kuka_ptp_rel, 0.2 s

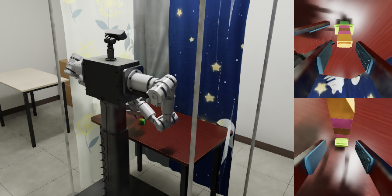R joints -71 106 16 -100 -21 90 47, 317 51 81, 65 30 -70, 42 -91 0, 52. L joints 36 97 110 92 -34 -127 25, 356 85 158, 12 -32 -94, 93 35 0, 43. Camera -1032 -1150 895, 72 61 -34, 64 -76 0

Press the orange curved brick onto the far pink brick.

R: PTP_REL {A1 0.90, A2 0.07, A3 -0.38, A4 -0.04, A5 1.32, A6 0.97, A7 1.02}
R: GRIP(51.8)
L: PTP_REL {A1 -0.27, A2 -0.10, A3 -0.04, A4 0.28, A5 -0.42, A6 -0.38, A7 -0.40}
L: GRIP(41.4)
